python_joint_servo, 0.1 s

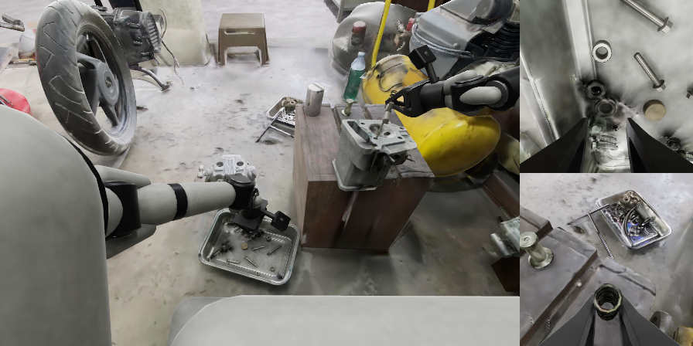R joints -37 58 -29 -92 52 28 -23, 654 -276 361, 70 44 -57, 54 -84 1, 18. L joints -39 22 -73 -71 -28 22 -55, 471 92 41, -1 1 -100, -92 38 1, 32. Torso joints 0. Base. Camera 66 61 723, 68 1 -73, 1 -100 -1
right.servo_j([-0.650, 1.005, -0.511, -1.598, 0.908, 0.485, -0.410])
right.gripper.move(0.018)
left.servo_j([-0.674, 0.388, -1.268, -1.238, -0.489, 0.382, -0.963])
left.gripper.move(0.032)
torso.move(0.000)
base.move(0.000, 0.000, 0.000)

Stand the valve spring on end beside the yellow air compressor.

right.servo_j([-0.647, 0.984, -0.512, -1.582, 0.893, 0.478, -0.410])
right.gripper.move(0.004)
left.servo_j([-0.659, 0.373, -1.259, -1.209, -0.500, 0.368, -0.956])
left.gripper.move(0.033)
